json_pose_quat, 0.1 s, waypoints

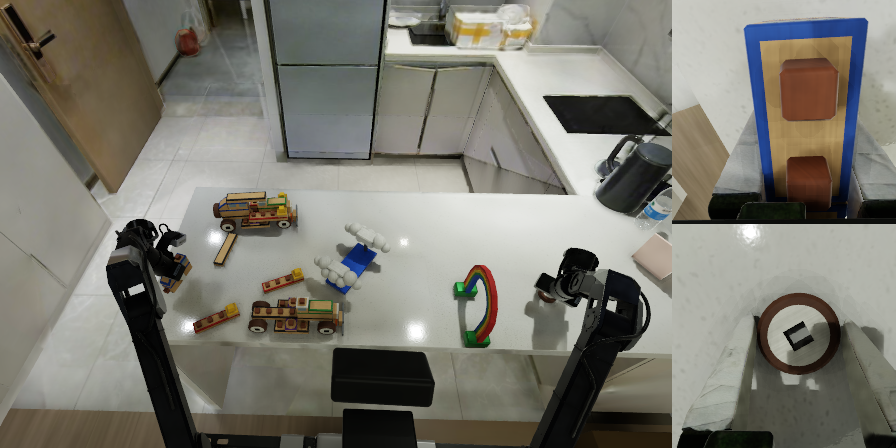R 462 -581 21, 40 -29 -87, -59 -81 0, 51. L 454 538 63, 25 -8 -97, -28 -96 0, 31. Camera -76 50 957, 64 2 -77, 4 -100 1
{"right": {"position": [0.462, -0.581, 0.021], "rotation": [0.080, 0.920, -0.297, 0.243], "gripper": 0.051}, "left": {"position": [0.454, 0.538, 0.063], "rotation": [0.020, 0.981, -0.141, 0.129], "gripper": 0.031}}

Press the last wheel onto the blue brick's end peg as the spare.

{"right": {"position": [0.464, -0.581, 0.049], "rotation": [0.080, 0.919, -0.296, 0.247], "gripper": 0.011}, "left": {"position": [0.454, 0.539, 0.063], "rotation": [0.023, 0.981, -0.145, 0.130], "gripper": 0.000}}
